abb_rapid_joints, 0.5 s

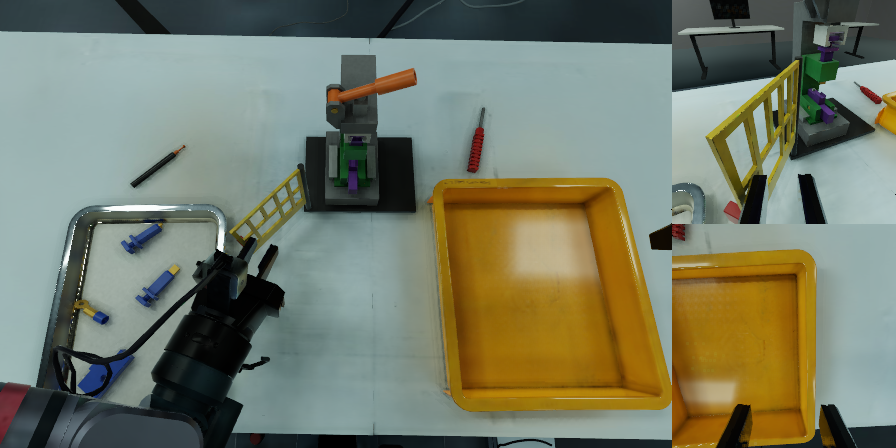R joints -10 -50 -21 -125 -53 109 -72, 249 -394 204, 6 -4 -100, -3 -100 4, 48. L joints -37 51 -97 -108 -74 78 -29, 248 116 112, 91 -33 -26, -34 -94 0, 21. Camera 139 14 612, 29 0 -96, 1 -100 1
T_ROB_R: MoveAbsJ [-9.8,-49.7,-20.9,-125.2,-53.0,109.3,-71.6], vmax, fine, tool0;
T_ROB_R: g_MoveTo 48.0;
T_ROB_L: MoveAbsJ [-36.9,50.6,-97.4,-108.2,-73.9,77.6,-29.2], vmax, fine, tool0;
T_ROB_L: g_MoveTo 21.2;

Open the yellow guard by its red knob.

T_ROB_L: MoveAbsJ [-38.6,53.8,-97.6,-108.1,-74.3,75.1,-32.3], vmax, fine, tool0;
T_ROB_L: g_MoveTo 21.8;
